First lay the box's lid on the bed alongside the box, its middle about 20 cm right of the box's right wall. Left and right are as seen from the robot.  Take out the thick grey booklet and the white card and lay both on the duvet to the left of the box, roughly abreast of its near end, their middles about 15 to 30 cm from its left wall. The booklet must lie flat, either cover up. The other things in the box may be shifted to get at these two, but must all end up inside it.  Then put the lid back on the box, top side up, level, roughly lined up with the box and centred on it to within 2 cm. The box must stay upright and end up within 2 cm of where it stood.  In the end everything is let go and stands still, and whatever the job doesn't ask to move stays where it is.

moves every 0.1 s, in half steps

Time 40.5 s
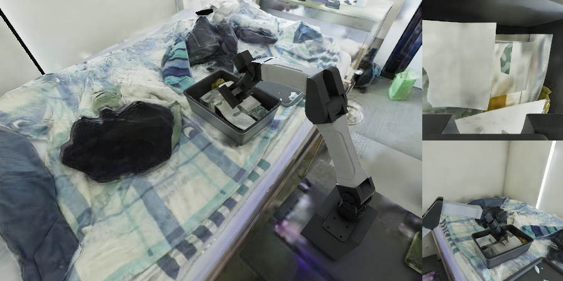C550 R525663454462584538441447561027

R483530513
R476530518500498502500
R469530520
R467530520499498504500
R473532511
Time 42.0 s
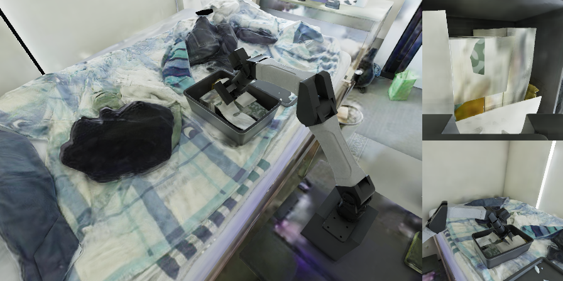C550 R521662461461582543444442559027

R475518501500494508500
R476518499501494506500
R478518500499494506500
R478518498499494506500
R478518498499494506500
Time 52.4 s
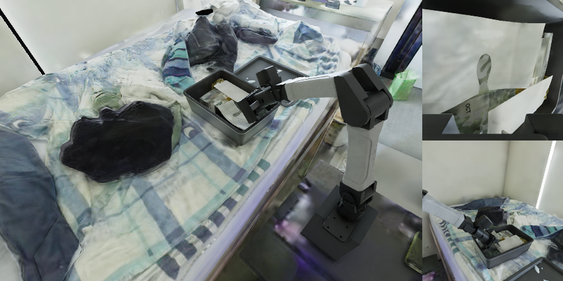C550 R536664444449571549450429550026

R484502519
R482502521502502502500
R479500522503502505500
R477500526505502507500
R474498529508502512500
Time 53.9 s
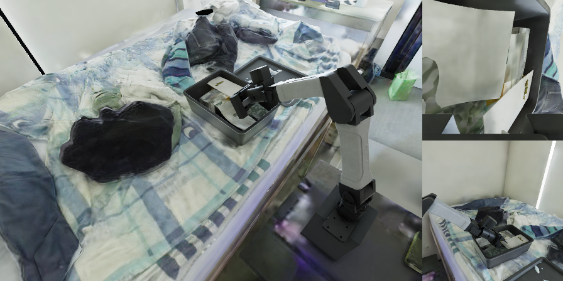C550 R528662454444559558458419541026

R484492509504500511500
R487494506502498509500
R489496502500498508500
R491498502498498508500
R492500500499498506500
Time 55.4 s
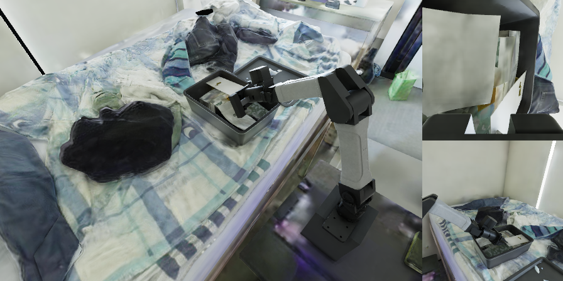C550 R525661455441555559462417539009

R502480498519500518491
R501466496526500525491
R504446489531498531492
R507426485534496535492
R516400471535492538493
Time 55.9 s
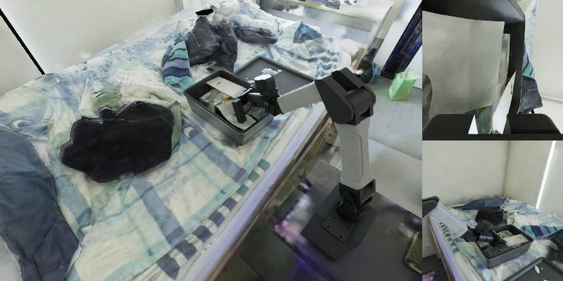C550 R525660454433538564473407527005

R522382462537488538494
R528370452537484538500
R527364448537482538500
R518394461529486528500
R509424475521490518500
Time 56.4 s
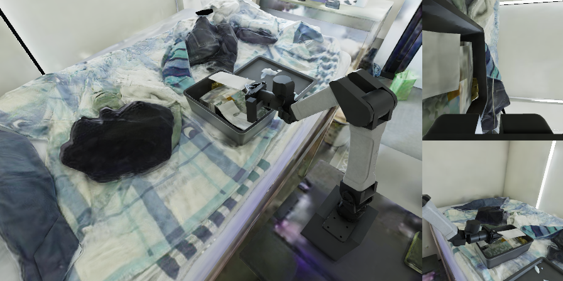C550 R529643447424512563491401509001

R501450484512494511500
R505472487507498505499
R509480487
R509482487
R508484491
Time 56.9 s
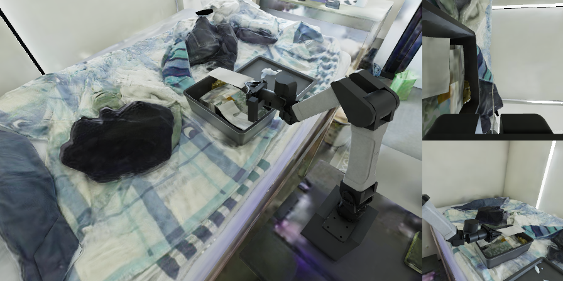C550 R529640446422508562494400505001

R505482495
R502488498
hold
R502508500
R502508500
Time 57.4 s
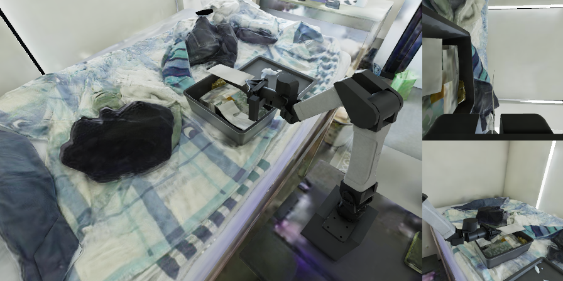C550 R529638446422506562495400503001

R502508502
R502506502
R502506502
R500504502
R500506502
R500504500
R500504500
R498504489498496500499
R496504479498492500499
R488504449498480500499
R483496423500470500499
R483482433504472501499
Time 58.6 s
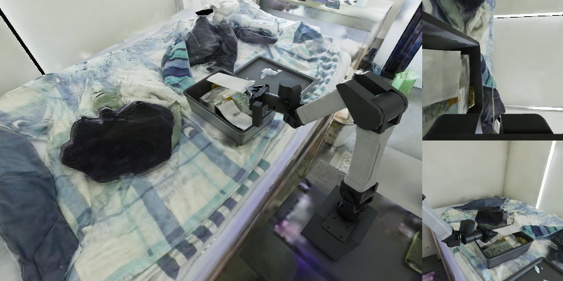C550 R529642439418510556493400507001

R476474428506468501499
R473476421508466502499
R472484407506462501499
R471486400506460501499
R465482397508458502499
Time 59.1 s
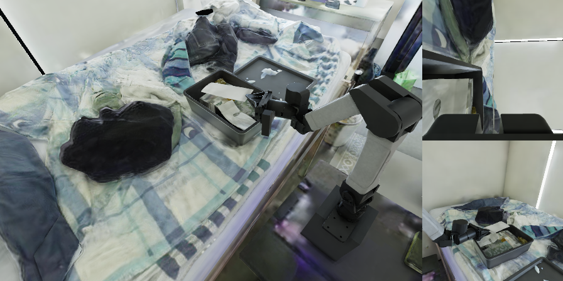C550 R527641426410509542493400507001

R465480397508456502499
R465480397508456502499
R470484396508456500499
R470492396506456499499
R470500392502456498499
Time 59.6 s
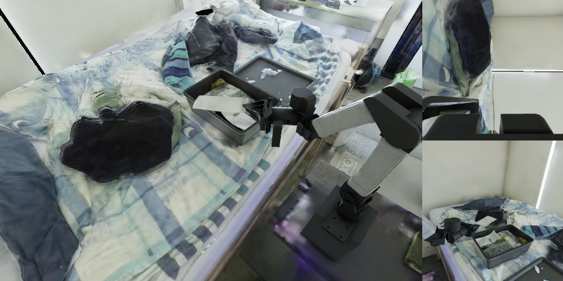C550 R521638407402507517493400502001

R472504393500456498499
R474504393501458496499
R476510395503458496499
R476516395502460498499
R479526398500460498499
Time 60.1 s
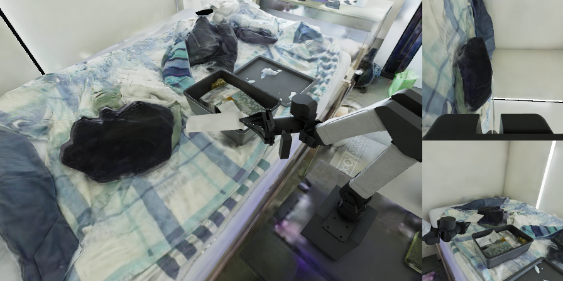C550 R517638390400507495493400500001

R481536402500462498499
R482534407504464499499
R481538409506466501499
R485528434505474503499
R486536438504476503499
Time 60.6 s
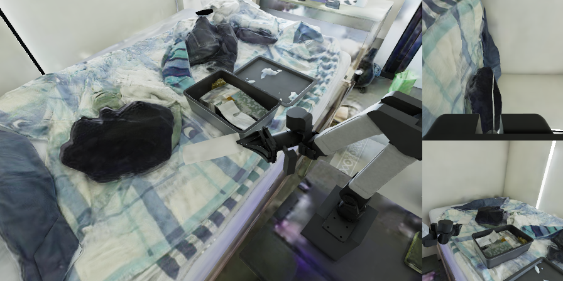C550 R514646372404509474490401501001

R486538438505476503499
R484548426507472504499
R485536440507476504499
R490540449507480504499
R488542457511482506499
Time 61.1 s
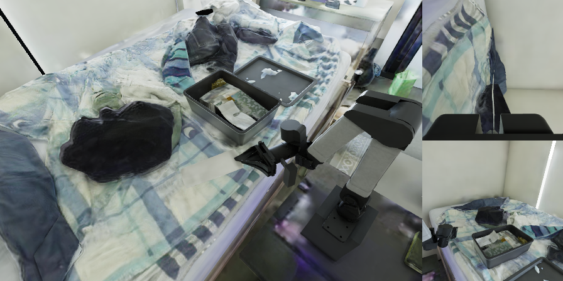C550 R511657361408511462488401500001

R489554455509482504499
R493540464507486504499
R494526476511490506499
R494518487513492507499
R494526489511494504499
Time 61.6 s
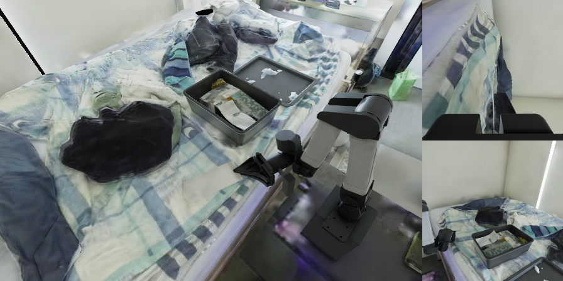C550 R511666357411513457487401499001

R494528489508494502499
R494522491507494504499
R493518493507496504499
R493514493507496504499
R493512495507496504499
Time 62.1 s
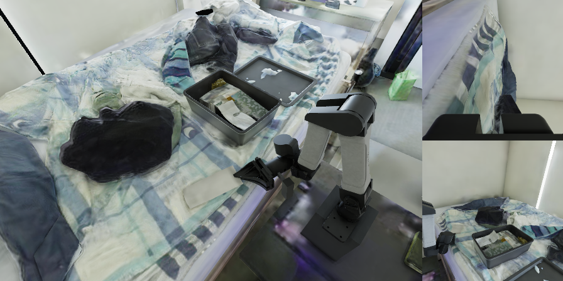C550 R511671355412514456485401498001

R493514495507496504499
R493514496507496504499
R493508496507496504499
R492500498507496505499
R490498498505496505499
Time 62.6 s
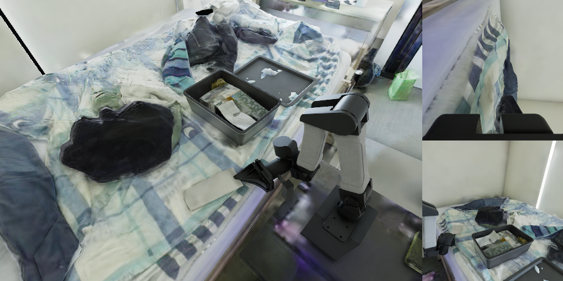C550 R511674355412515455485401496001

R492498498505498503499
R492498498
R493498496
R494500499
hold
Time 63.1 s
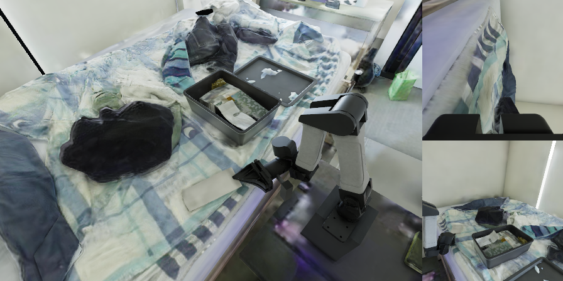C550 R510673355412514454487401494001

hold
hold
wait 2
R500502502497502495517
R500504502496502491517
R500506500490504478516
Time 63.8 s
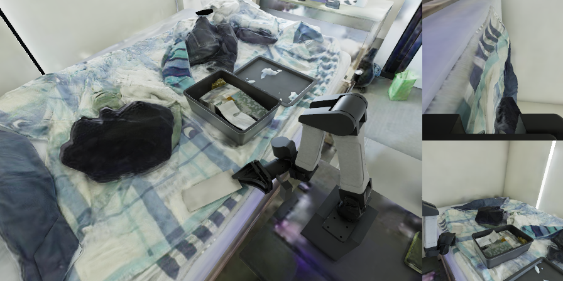C550 R510674355412516455484401495020

R500504500488508469500
R500506500483510460500
R504522499479512451500
R516540501475514442500
R527546499472516437500
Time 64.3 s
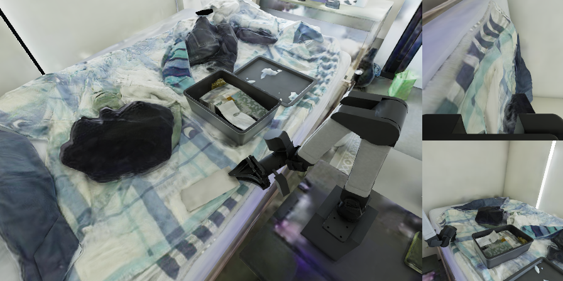C550 R508672356414530458466406502019

R538542502474518438500
R546536503475520440500
R552510504484522446500
R556484505492522449500
R547442509504522460500
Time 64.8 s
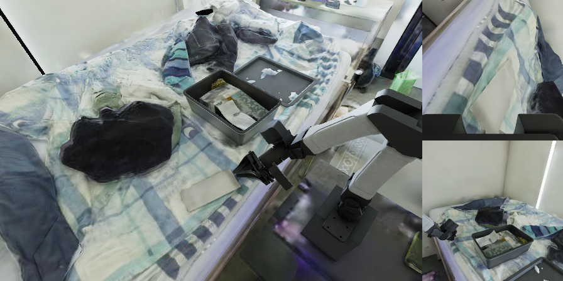C550 R513671358421550465443419512019

R540412514513522468500
R527398518517522475500
R520396520516524479500
R522442513508520479500
R527486505500514482500
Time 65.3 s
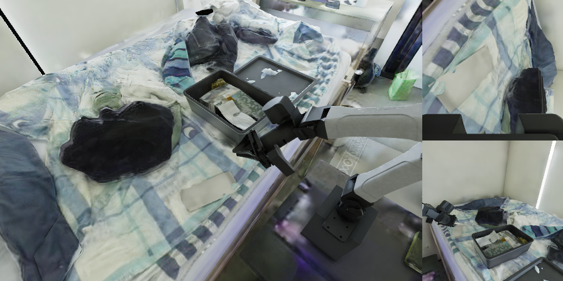C550 R512648363421558481440420505019

R531520498493510482500
R527526495491508484500
R521516496494506491500
R517512495493506493500
R513506496495504495500
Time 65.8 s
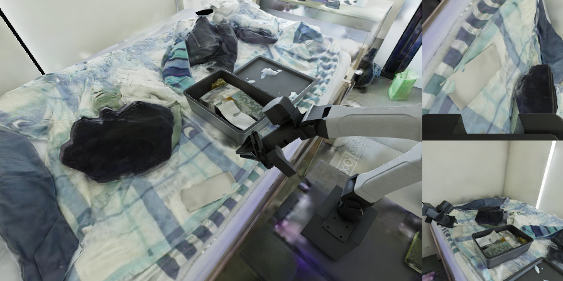C550 R515650363424563482435425509019

R509502498
R504500499
hold
hold
hold
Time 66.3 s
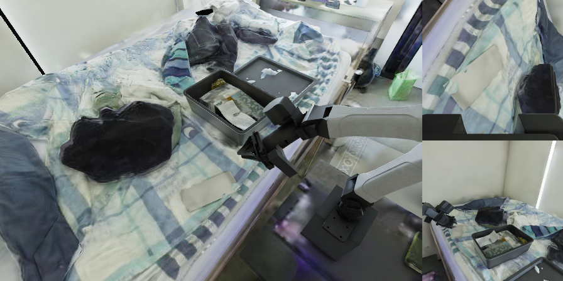C550 R516650362425563482434425511019

hold
hold
R499498506498504502540
R498496512496508501540
R496490530492518500540
R493482547487528502521
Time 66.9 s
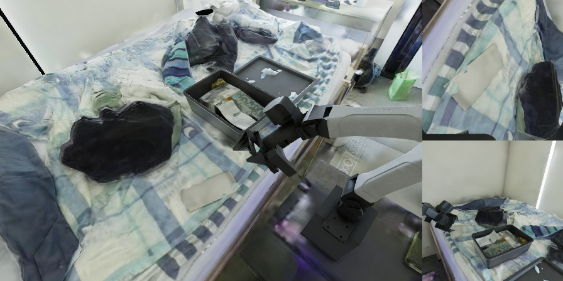C550 R517651363425563483434426516069

R489474567483538503508
R482466578479544504500
R481466584477548504500
R483466584477550504500
R483468584477550504500
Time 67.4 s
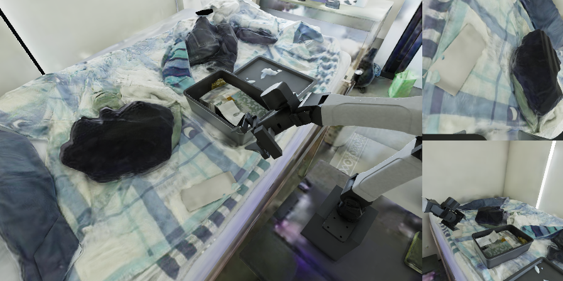C550 R516646376422562496442430542072

R486470583475550503500
R486472583475552503500
R488474581475552503500
R490478580473552501500
R492480580471552500500
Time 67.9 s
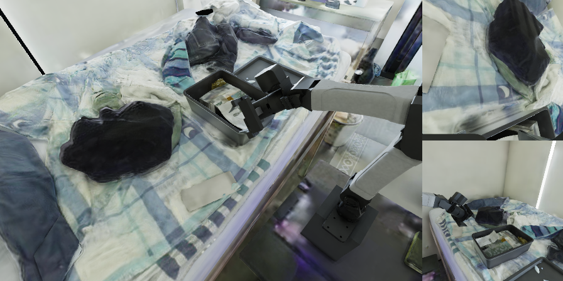C550 R514640391421561512461437567072

R494482580472552498500
R497486577472552498500
R499492575471550500500
R502498574471550504500
R504508574472550509500
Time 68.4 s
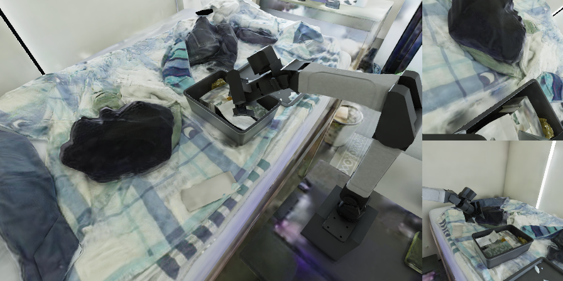C550 R513636405425561526486447584072

R501514576473550513500
R497516577474548519500
R492510584479548524500
R489504587482548527500
R484498589484548527500
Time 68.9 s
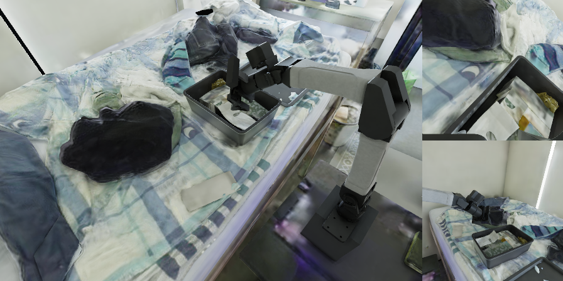C550 R514640417430560538517462591072

R482494592486548530500
R482494592486548530500
R486498593486548530500
R488500591484548529500
R490502592484550527500
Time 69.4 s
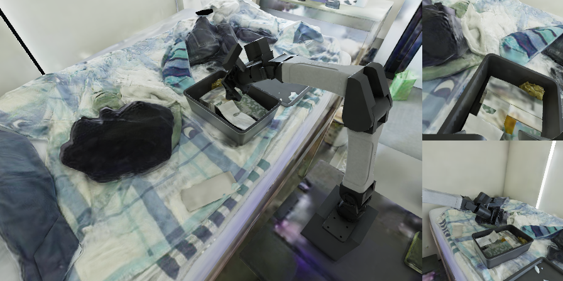C550 R513641431434555552547476585072

R490502590484550527500
R490504590484550527500
R493508588484550527500
R494510591484550527500
R497512589484550527500
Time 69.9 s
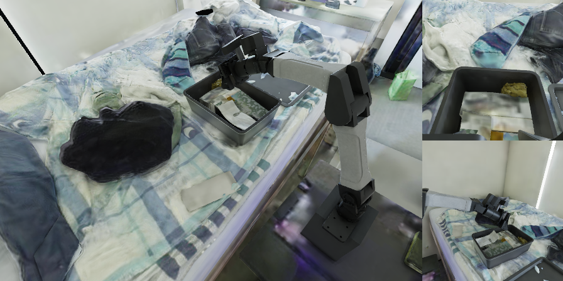C550 R511641446444551565573493568072

R497514587482550527500
R500518584480548527500
R502526580479548524500
R505538576477548524500
R508556571479548524500
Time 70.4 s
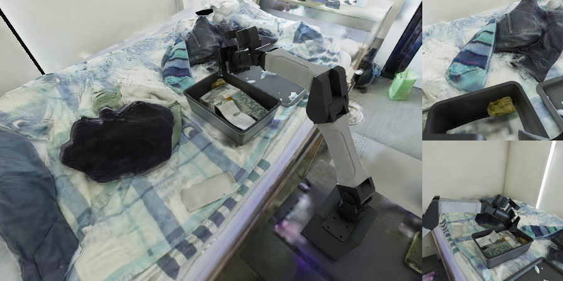C550 R510640463455547576589512545072

R510570563479544522500
R511572549482536517500
R508566542487528514500
R505554536491522513500
R504540533496520511500
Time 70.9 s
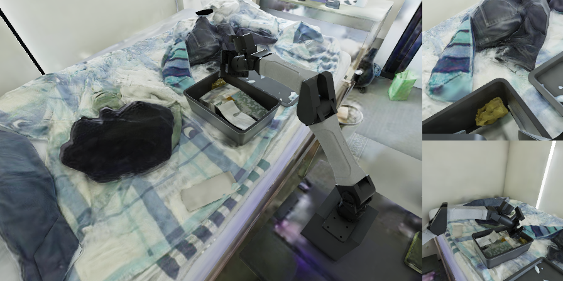C550 R511650469465551579594523527072

R502532533500516510500
R500526533502514511500
R500526531502512509500
R500528533502512509500
R502530531502510509500
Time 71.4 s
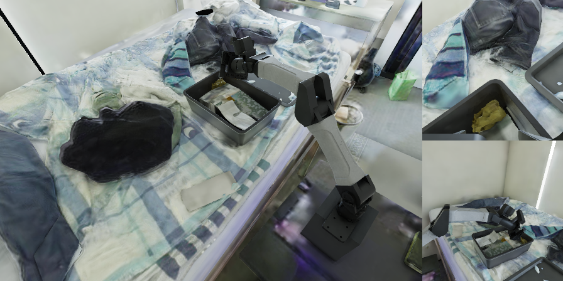C550 R511653472469550581594528519072

R502530531503510507500
R501524527503508505500
R500522522501506504500
R500522518
R499518516
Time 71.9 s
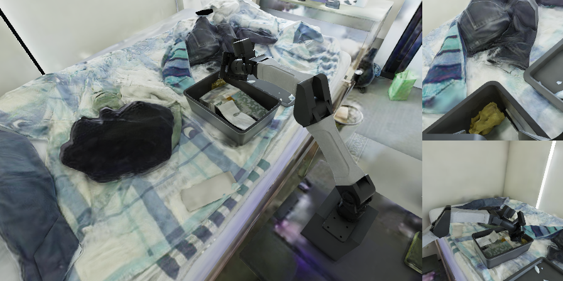C550 R511654474470550582594530516072

R501516516
R501516516
R501514515
R502512509
R499504504
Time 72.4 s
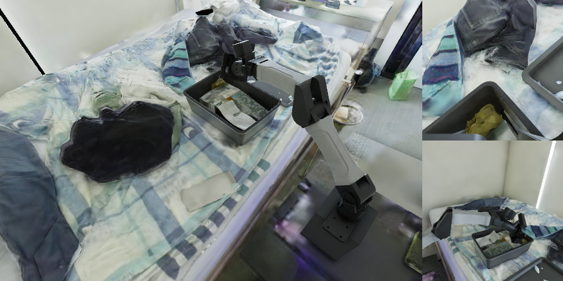C550 R511657475471550582594531515072

R498494502
R496494501
R496496499
hold
R498502498
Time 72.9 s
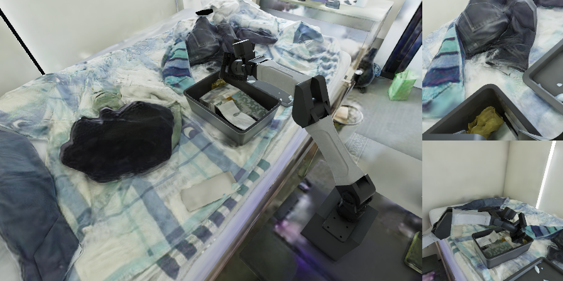C550 R511656476471548583594531515072

R498504498
R498504498
R498504498
hold
R500512498
R500522500498500498500
R500532502496500497500
R500540500
R500542500495500497500
R500526500
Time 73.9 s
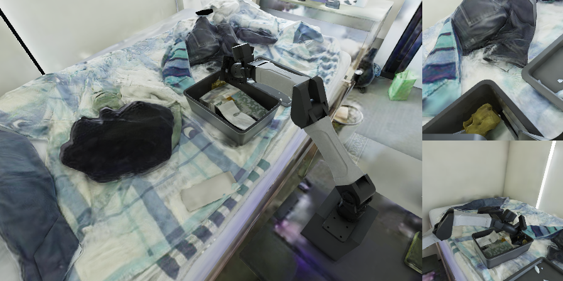C550 R511661476471550582594530514072

R500520500
R498520500498500502500
R498526500
R498534498494500501500
R499532496494500499500
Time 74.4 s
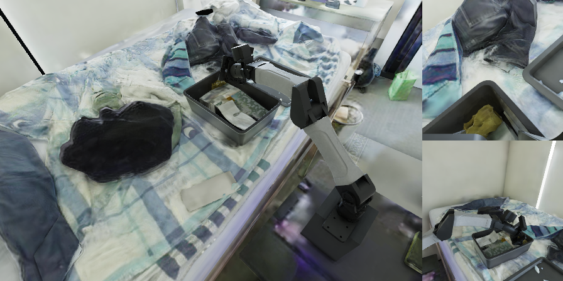C550 R510661477471549582594532514072

R499532494492500498500
R501530494492500498500
R503526496494500499500
R505516497
R505512497
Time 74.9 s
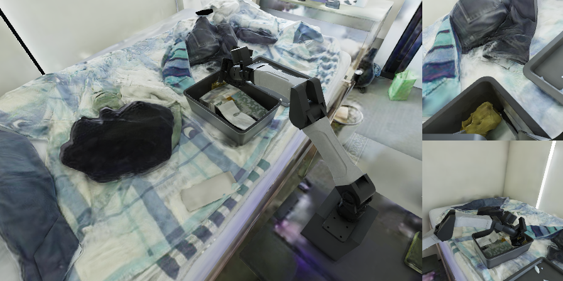C550 R509664477471550582594532514072

R505512497
R505510497
R505510497
R505510497
R505510497
R505510497
R505510497
R504508499
R504504499
R504502501
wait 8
R500504498
R501504496498498498500
R496506491496494499500
R490506488496492499500
R483506480494488501500
R477504473492484500500
R470504467491480502500
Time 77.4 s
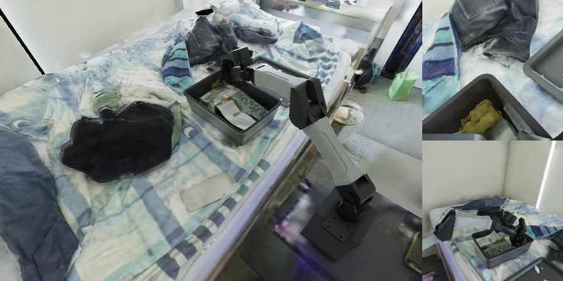C550 R509664476470551580593532515072

R463502460489476502500
R466502467491478504500
R471502474493480507500
R476502485495484507500
R483504495498486508500
